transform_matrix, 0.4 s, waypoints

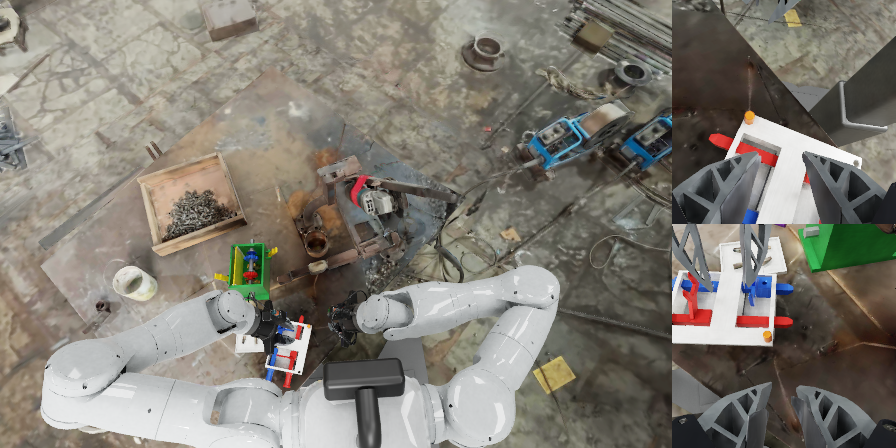R 227 42 141, 13 53 -84, 97 -23 0, 20. L 198 169 123, -13 -56 -82, -97 -8 21, 30. Camera 51 39 1213, 41 -2 -91, -5 -100 -1
right matrix: 0.195 0.972 0.129 0.227 0.818 -0.234 0.526 0.042 0.541 0.003 -0.841 0.141; gripper: 0.020
left matrix: 0.184 -0.974 -0.130 0.198 -0.824 -0.081 -0.560 0.169 0.535 0.210 -0.818 0.123; gripper: 0.030

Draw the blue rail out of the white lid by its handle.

right matrix: 0.200 0.973 0.120 0.224 0.827 -0.233 0.512 0.061 0.526 -0.003 -0.850 0.144
left matrix: 0.694 -0.704 -0.147 0.135 -0.636 -0.506 -0.583 0.237 0.336 0.498 -0.799 0.126
